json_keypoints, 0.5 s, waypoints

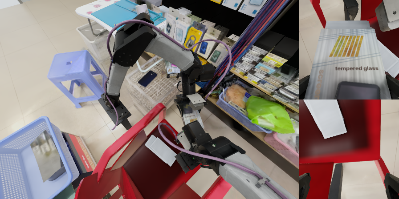R 122 -46 488, 0 -2 -100, 99 -15 0, 89. L 252 83 557, -36 -64 -68, -87 49 0, 80. Camera -20 62 1044, 30 36 -88, 76 -65 0
{"right": {"points": [121.9, -43.9, 607.8, 68.3, -37.9, 487.6, 175.5, -54.5, 488.0]}, "left": {"points": [294.9, 159.7, 638.5, 208.3, 107.0, 557.0, 296.1, 58.3, 557.1]}}

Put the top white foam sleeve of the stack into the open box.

{"right": {"points": [79.0, -43.5, 445.5, 26.0, -48.0, 324.8, 134.7, -33.7, 326.3]}, "left": {"points": [295.4, 159.2, 638.7, 210.8, 104.9, 557.5, 294.8, 58.3, 557.9]}}
